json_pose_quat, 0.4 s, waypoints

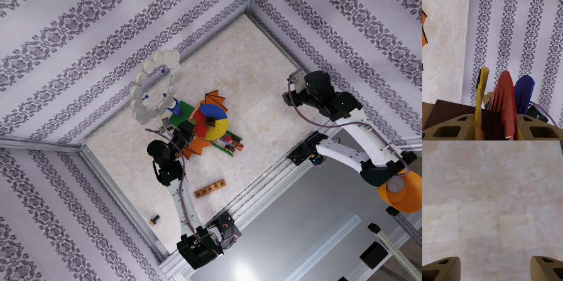R 269 -348 181, 54 -17 -82, -14 -98 11, 48. L 416 60 246, 24 -96 -16, 12 -13 98, 26. Camera 259 98 950, 9 -6 -99, -65 -76 -1
{"right": {"position": [0.269, -0.348, 0.181], "rotation": [0.073, 0.953, -0.049, 0.289], "gripper": 0.048}, "left": {"position": [0.416, 0.060, 0.246], "rotation": [0.647, 0.751, 0.125, 0.053], "gripper": 0.026}}

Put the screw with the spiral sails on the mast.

{"left": {"position": [0.413, 0.061, 0.207], "rotation": [0.638, 0.746, 0.169, 0.085], "gripper": 0.000}}
